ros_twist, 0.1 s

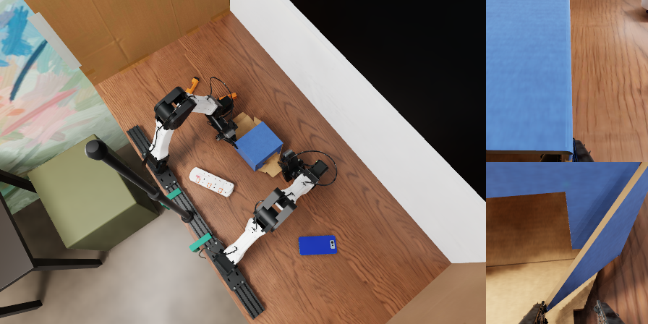R 461 -46 34, 1 83 -55, 100 -1 0, 24. L 331 128 74, 7 -94 -33, -100 -7 -2, 2. Camera 56 -272 1349, 19 24 -95, 81 -59 1

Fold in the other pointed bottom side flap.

right_twist: {linear: {x: -0.061, y: -0.099, z: 0.016}, angular: {x: -0.02, y: 0.15, z: 0.09}}
right_gripper: {position: 0.052}
left_twist: {linear: {x: 0.000, y: 0.000, z: 0.000}, angular: {x: 0.00, y: 0.00, z: 0.00}}
left_gripper: {position: 0.000}
